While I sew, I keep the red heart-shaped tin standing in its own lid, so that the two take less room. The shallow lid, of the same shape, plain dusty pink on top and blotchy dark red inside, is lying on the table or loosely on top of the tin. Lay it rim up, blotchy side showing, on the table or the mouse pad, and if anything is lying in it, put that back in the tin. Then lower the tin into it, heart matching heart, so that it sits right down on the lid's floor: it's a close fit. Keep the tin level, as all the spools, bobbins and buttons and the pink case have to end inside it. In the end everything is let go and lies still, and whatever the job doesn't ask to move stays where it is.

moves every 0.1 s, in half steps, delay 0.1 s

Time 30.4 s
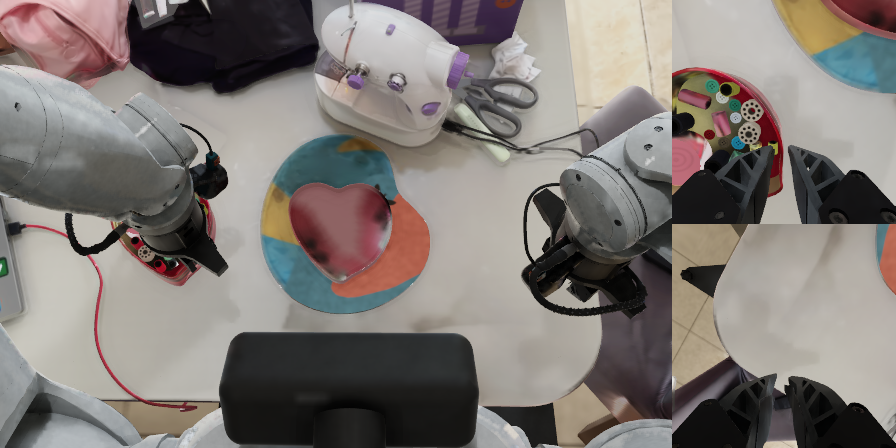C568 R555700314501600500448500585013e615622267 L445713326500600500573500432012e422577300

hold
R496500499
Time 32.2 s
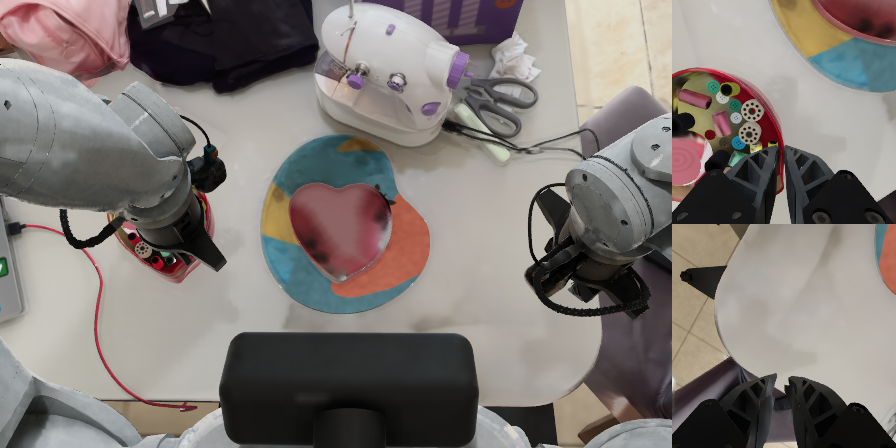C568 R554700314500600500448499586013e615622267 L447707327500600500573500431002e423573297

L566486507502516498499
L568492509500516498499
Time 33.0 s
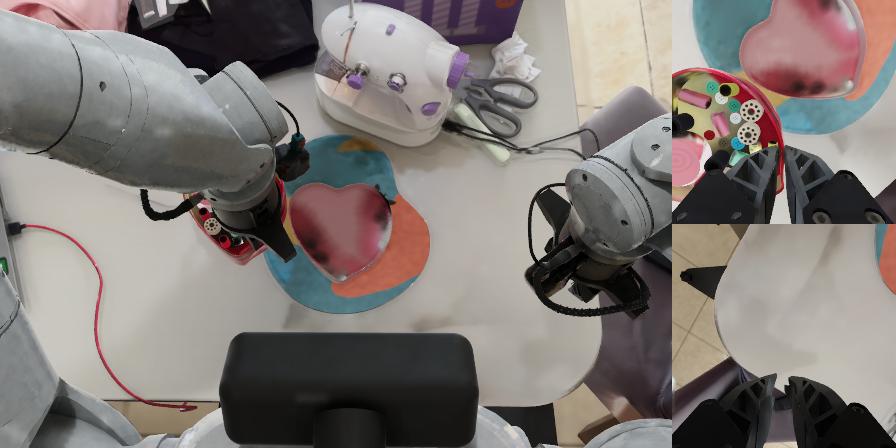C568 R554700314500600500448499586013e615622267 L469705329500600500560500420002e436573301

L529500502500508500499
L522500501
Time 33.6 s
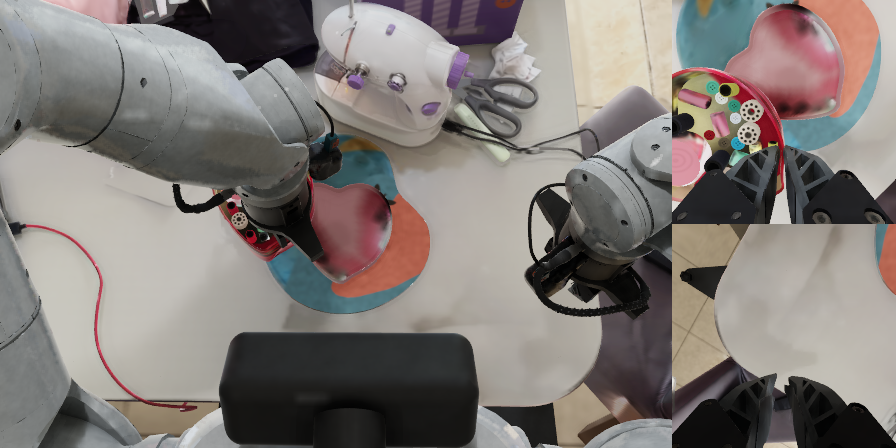C568 R554700314500600500448499586013e615622267 L476705330500600500555500417002e440574302

L514500502500504500499
L512500500
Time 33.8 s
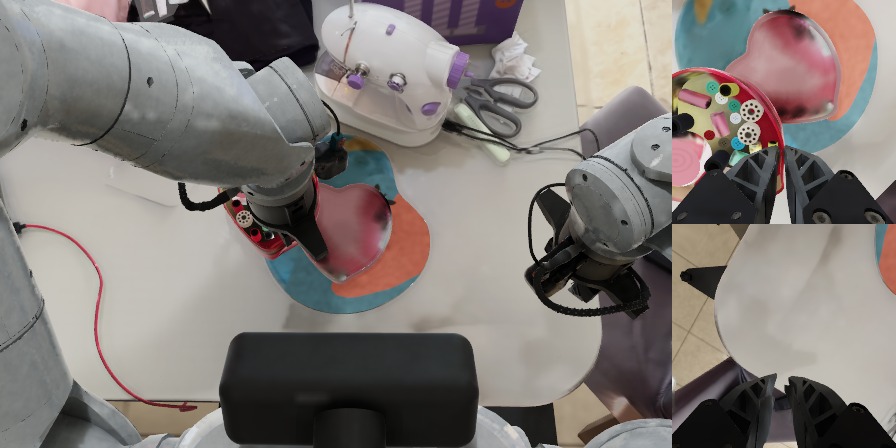C568 R554700314500600500448499586013e615622267 L477705330501600500555500416002e441574303

L506500499
hold
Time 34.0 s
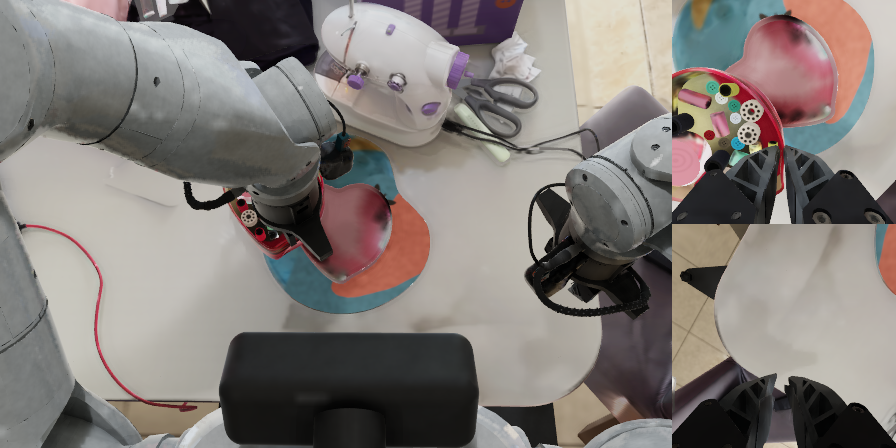C568 R554700314500600500448499586013e615622267 L477705330501600500554500416002e441574303

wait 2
L518500497502500500499
L535500493506502501499
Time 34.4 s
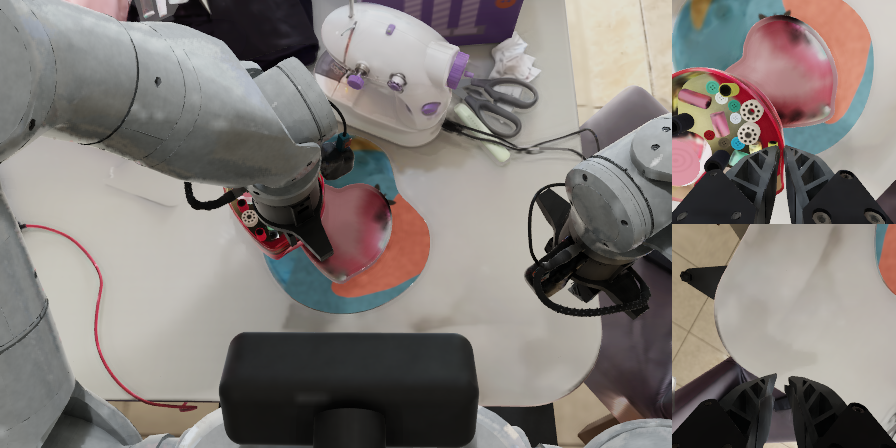C568 R554700314500600500448499586013e615622267 L478705330500600501555500416002e443574303

L549502491510504501499
L553502487510504501499
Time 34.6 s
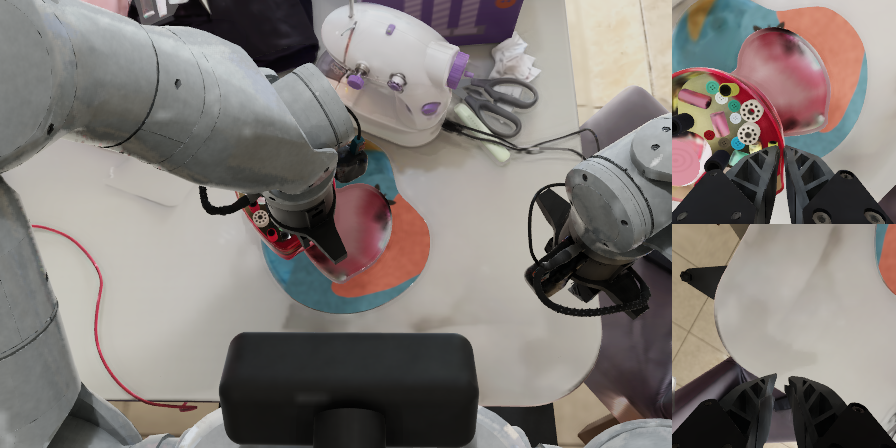C568 R554700314500600500448499586013e615622267 L483705329500600504554503416002e446574303

L555500486510504501499
L555498488510504501499
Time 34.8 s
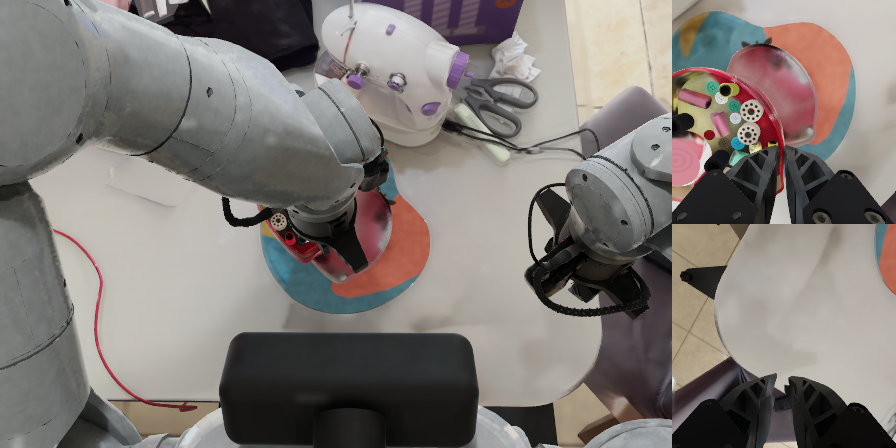C568 R554700314500600500448499586013e615622267 L490705327500600508553507416002e452574302

L533498493508502499499
L524506499506502499499
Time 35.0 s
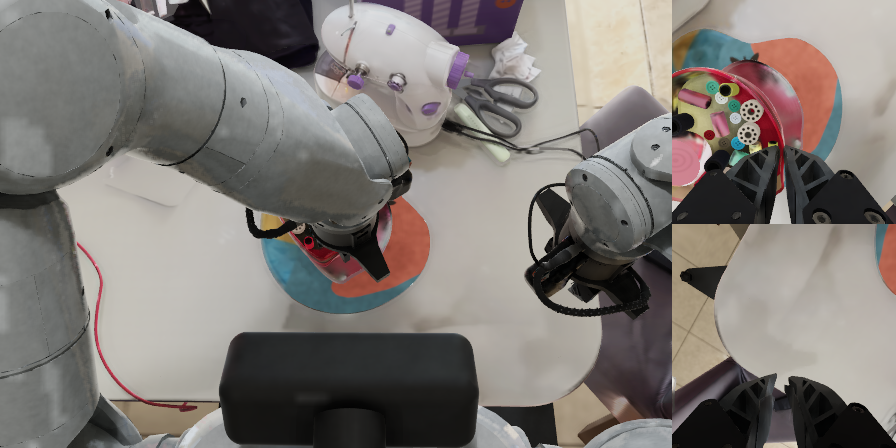C568 R554700314500600500448499586013e615622267 L493705327501599510553509415002e454574302

L524512497506502501499
L520510495
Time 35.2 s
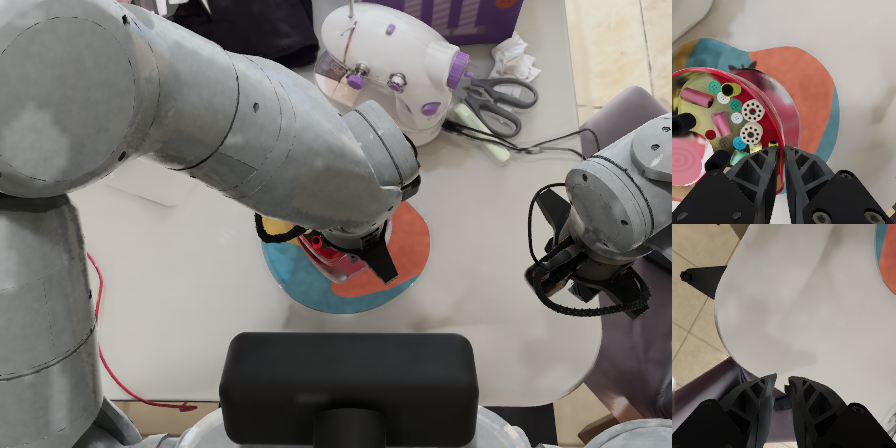C568 R554700314500600500448499586013e615622267 L495706327500599513552511415002e456574302

L508510497
L500512500
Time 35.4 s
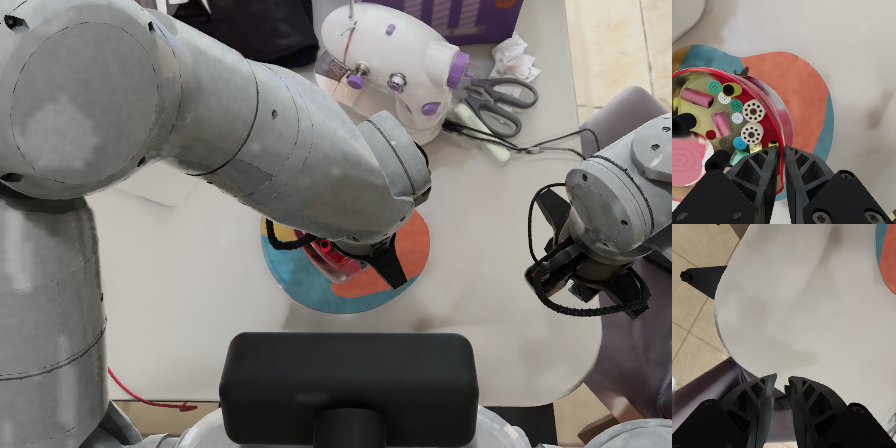C568 R554700314500600500448499586013e615622267 L497707326500599513552511415002e458575302

L498514498
L498512500
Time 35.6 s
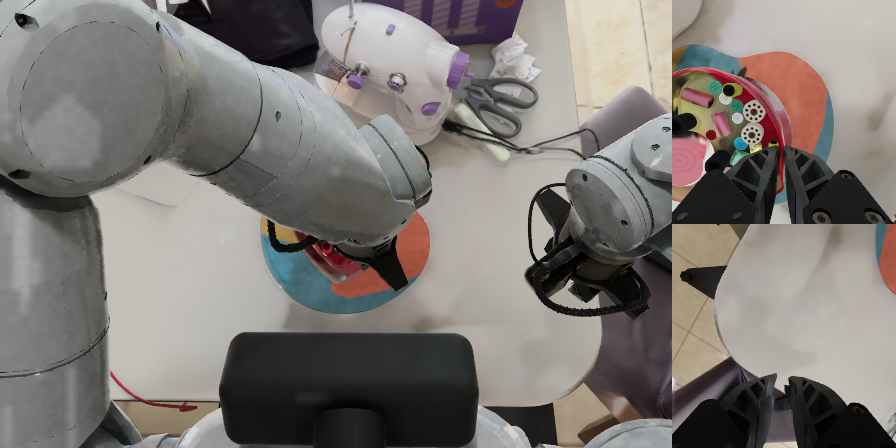C568 R554700314500600500448499586013e615622267 L497709326500599513552511415002e458576303

L498508498
L497504496
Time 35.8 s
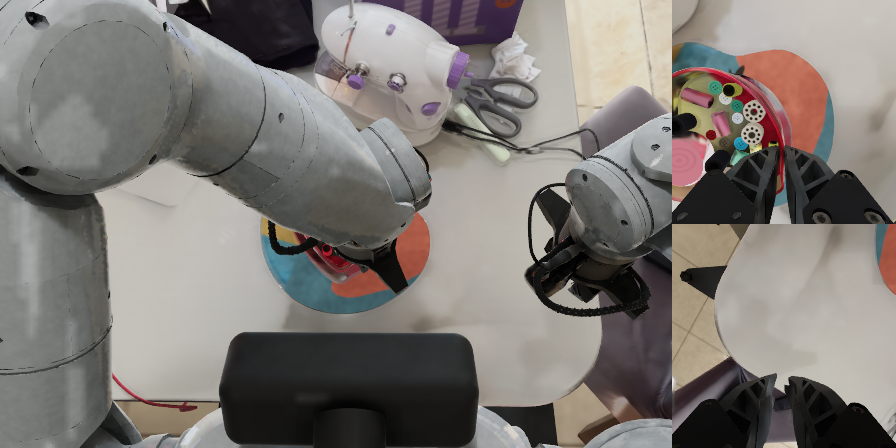C568 R554700314500600500448499586013e615622267 L497709326500599513552511415002e459576303

L497502492e491504505
L497502490e489504508
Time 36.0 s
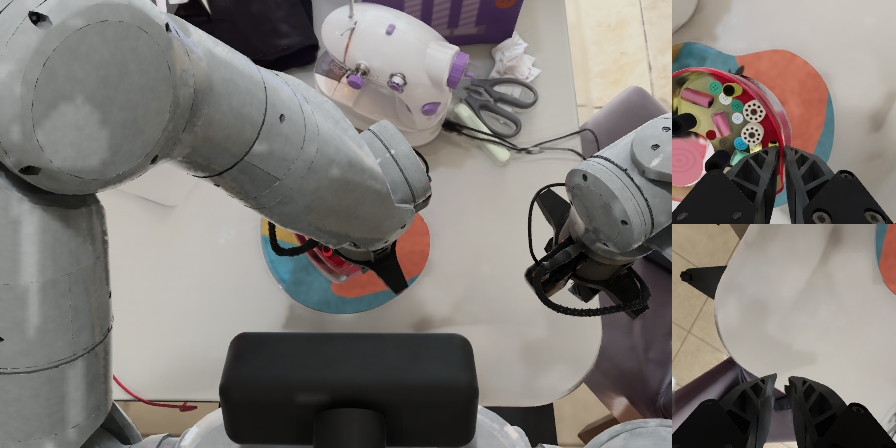C568 R554700314500600500448499586013e615622267 L496710326500599514552512415002e458577303

L500502488
L499502490
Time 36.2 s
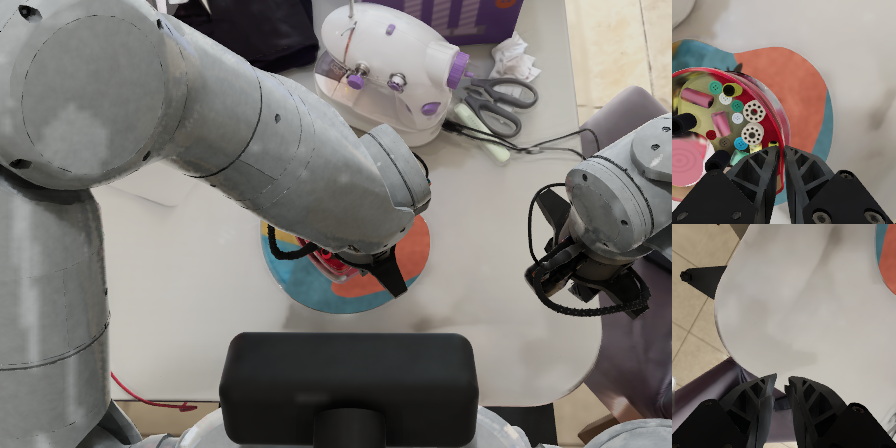C568 R554700314500600500448499586013e615622267 L497710324500599513552511415002e458577304

L499502494496500499499
L499502496494500499499
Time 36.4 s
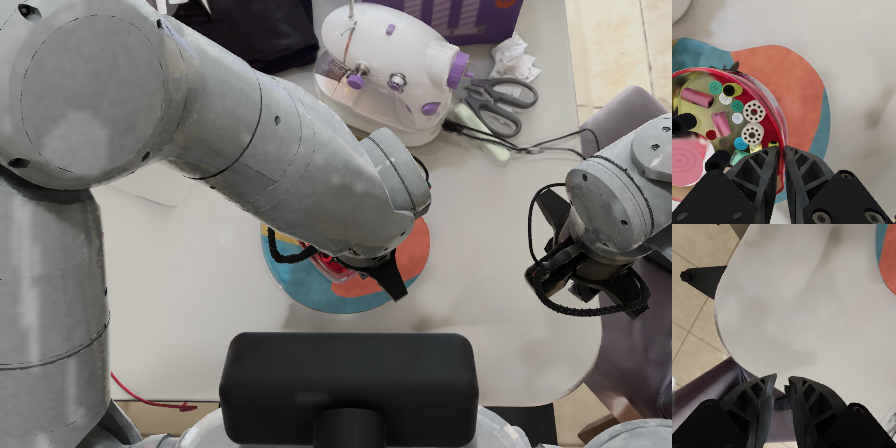C568 R554700314500600500448499586013e615622267 L497710323501599512552510415002e457577304

L498502500494498501499
L498504502494498501499
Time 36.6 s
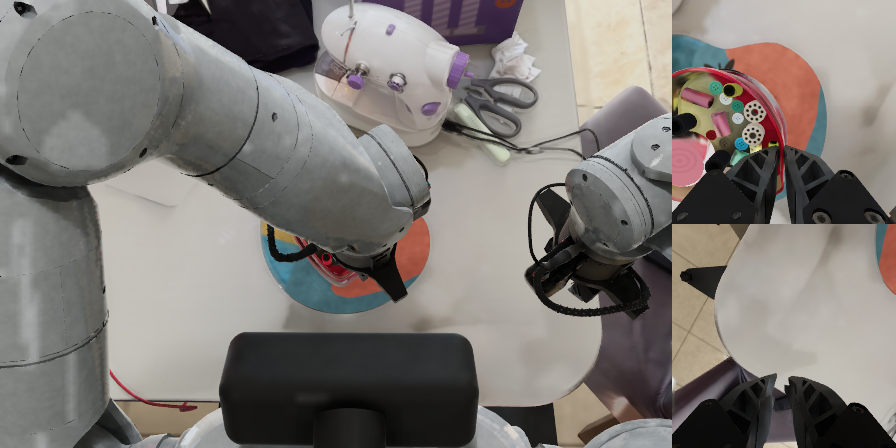C568 R554700314500600500448499586013e615622267 L496710323500600510552508415002e457577305

L498504502492500499499
L498502502492500499499
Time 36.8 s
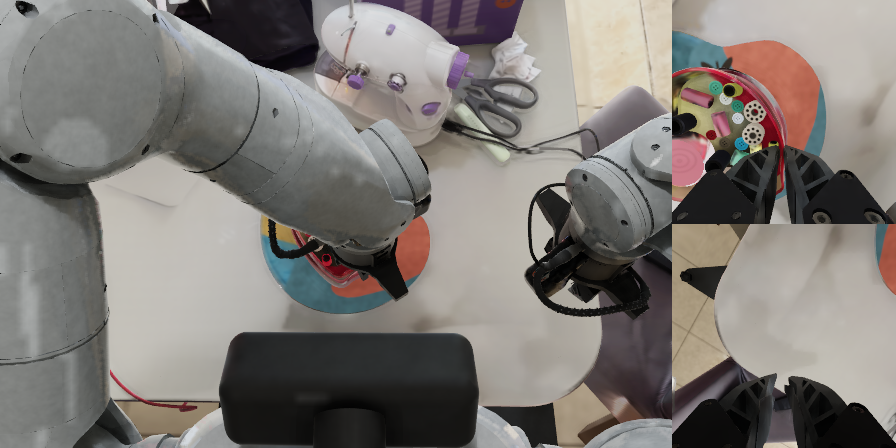C568 R554700314500600500448499586013e615622267 L497711323500600507552505415002e457578305

L499502504494498501499
L499504504494500501499
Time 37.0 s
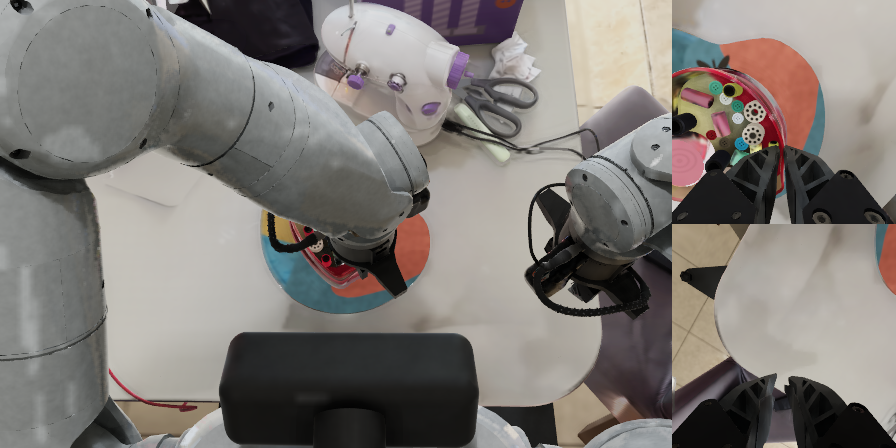C568 R554700314500600500448499586013e615622267 L497711323500600504552503415002e456579306

L499504504494500501499
L499504504494500499499
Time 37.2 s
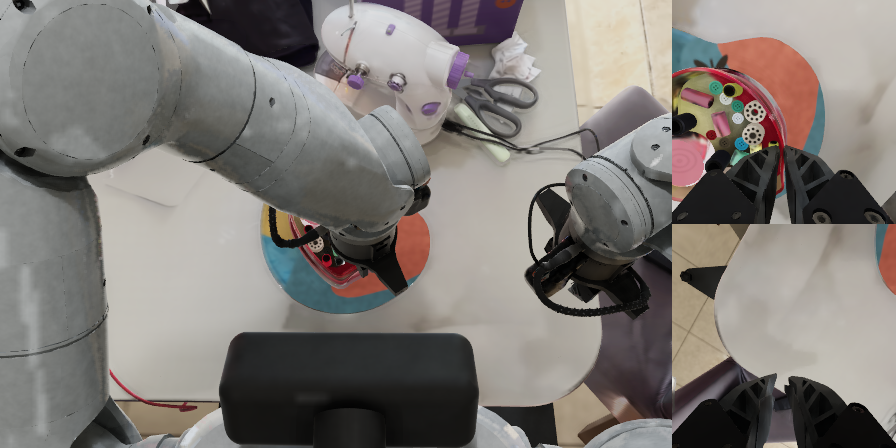C568 R554700314500600500448499586013e615622267 L496711323500600502552502415002e456580307

L499502504
hold
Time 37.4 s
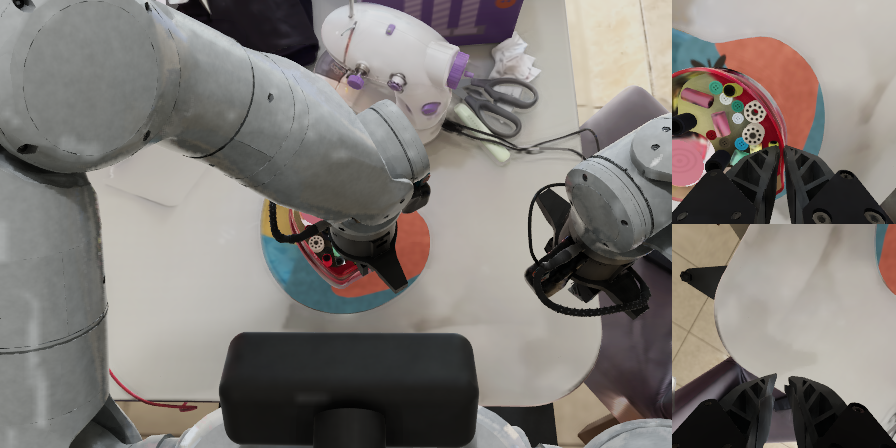C568 R554700314500600500448499586013e615622267 L497711324501600500552500414002e455580307

hold
hold
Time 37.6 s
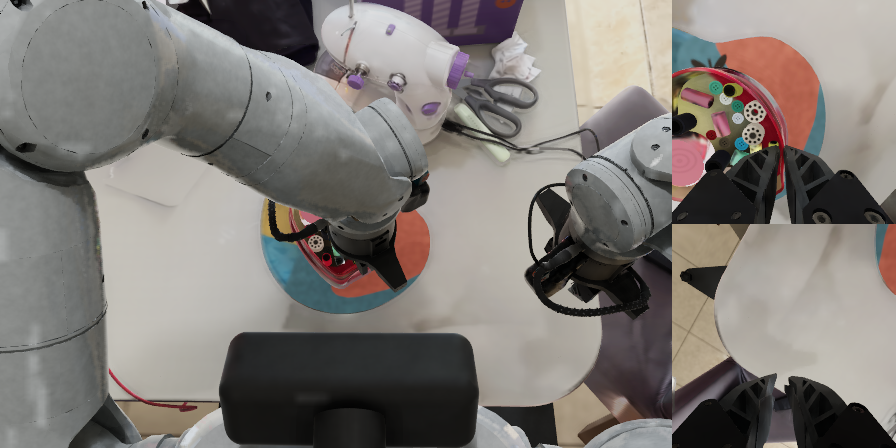C568 R554700314500600500448499586013e615622267 L496711324501600500552500414002e455580308

L498500500500500500514
L500500500500500500511
L500500500500500500507
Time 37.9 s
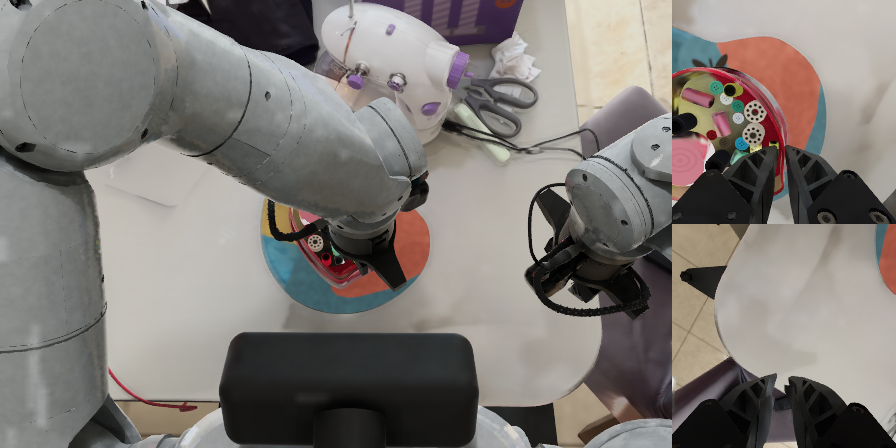C568 R554700314500600500448499586013e615622267 L496711324501600500552500414012e455580308

hold
hold
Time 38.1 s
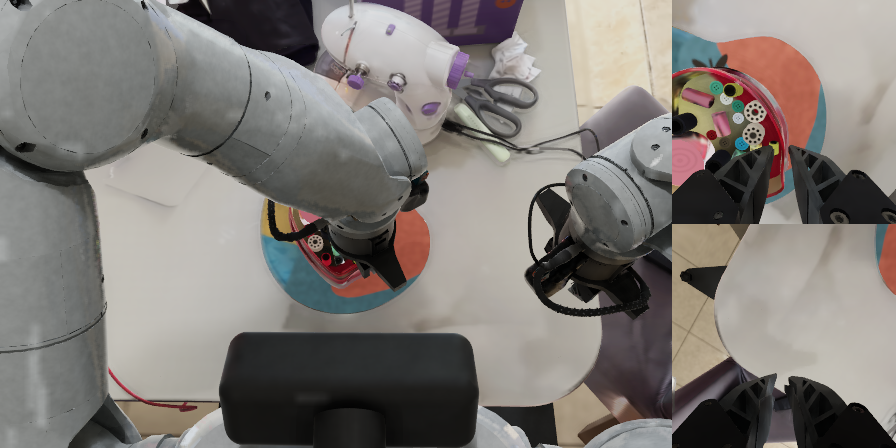C568 R554700314500600500448499586013e615622267 L496711324500600500552500414012e455580307

hold
L498476500
L496454501
L483434508
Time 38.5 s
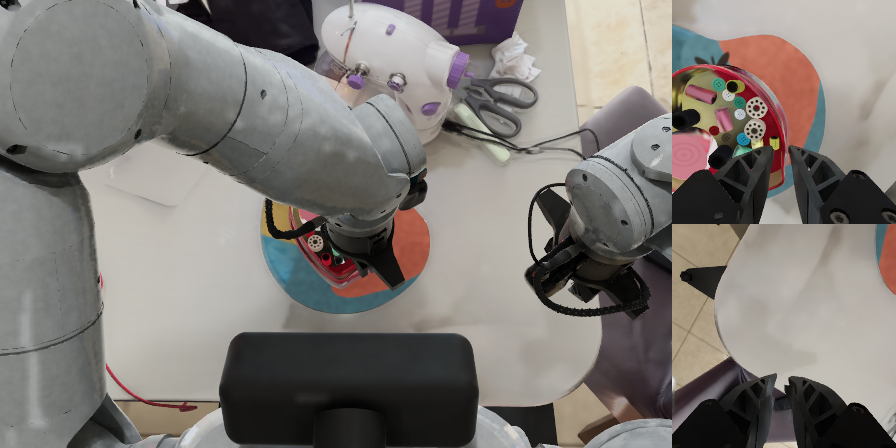C568 R554700314500600500448499586013e615622267 L496707324500600500552500414012e453578305

L465428513
L462438515
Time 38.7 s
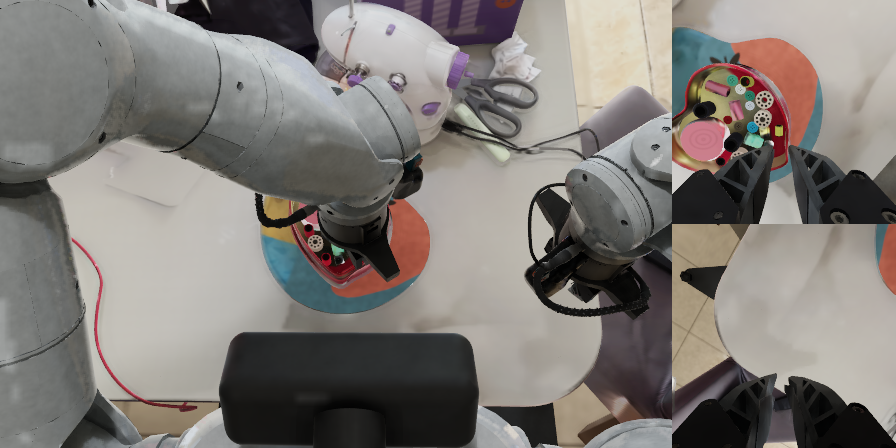C568 R554700314500600500448499586013e615622267 L492700325500600500551499414012e448574302

L467452513
L483474506
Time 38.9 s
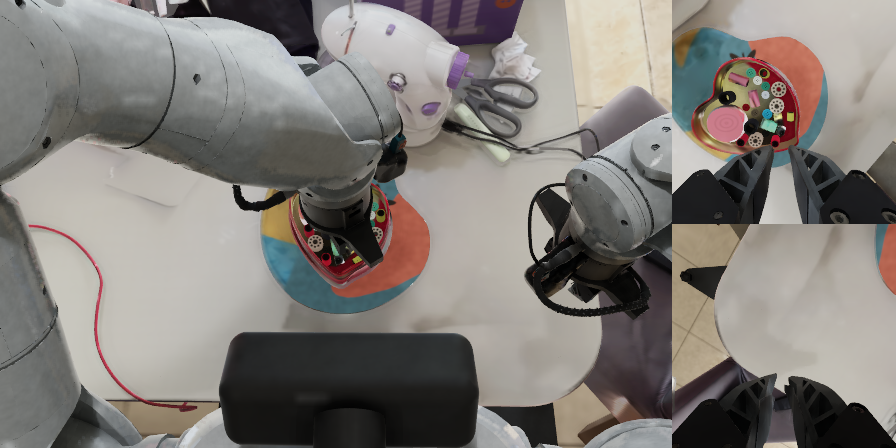C568 R554700314500600500448499586013e615622267 L489695326501600500552500414012e443571299

L494490503e503492490
Le509496495
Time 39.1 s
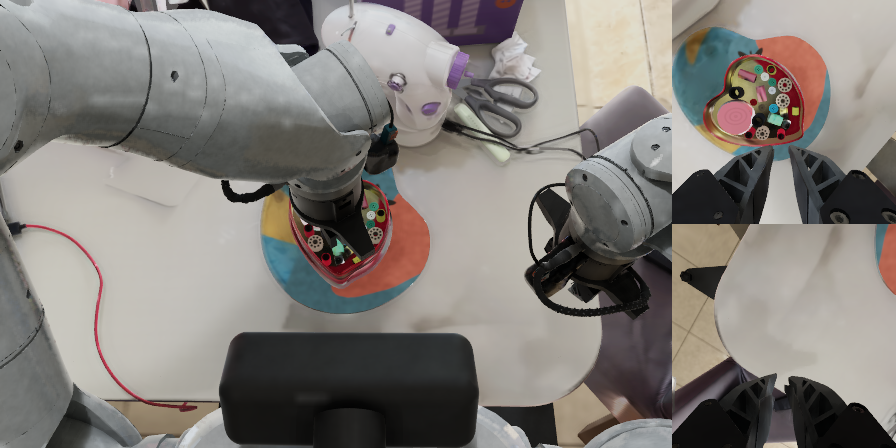C568 R554700314500600500448499586013e615622267 L488694326501600500552499415012e443570298

hold
hold
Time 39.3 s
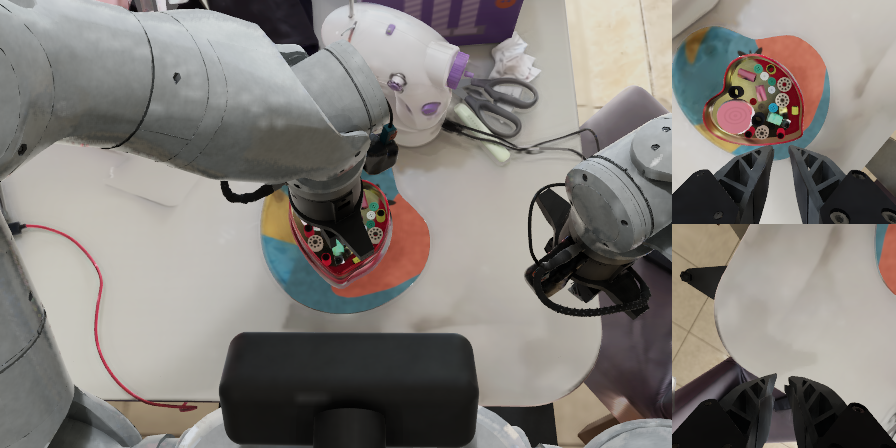C568 R554700314500600500448499586013e615622267 L488694326501600500552500415012e443570298

hold
hold
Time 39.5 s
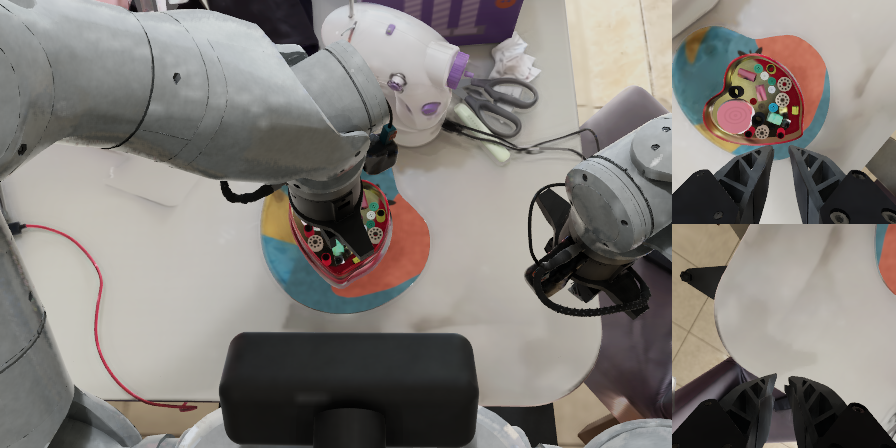C568 R554700314500600500448499586013e615622267 L488694326501600500552500415012e443570298

hold
hold
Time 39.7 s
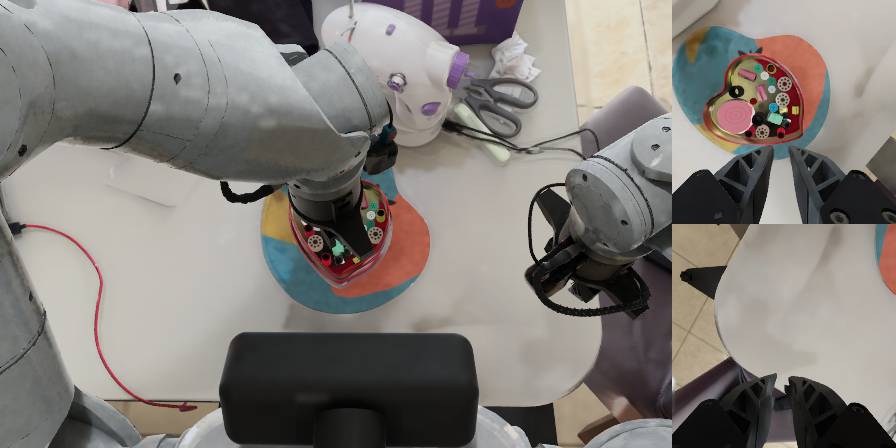C568 R554700314500600500448499586013e615622267 L488694326501600500552500414012e443570298

hold
hold
